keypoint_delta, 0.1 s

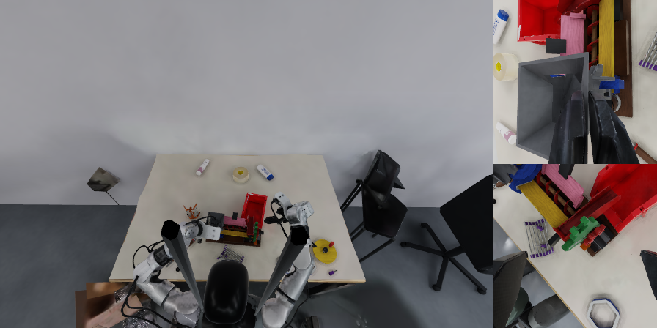R 118 798 390, -59 78 21, 68 35 64, 82. L -127 837 361, 49 76 43, -14 55 -82, 5. Camera 1061, 1 76 65, 100 -1 0

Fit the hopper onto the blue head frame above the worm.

R500500500497499497504502503 L498499502503494506502499498
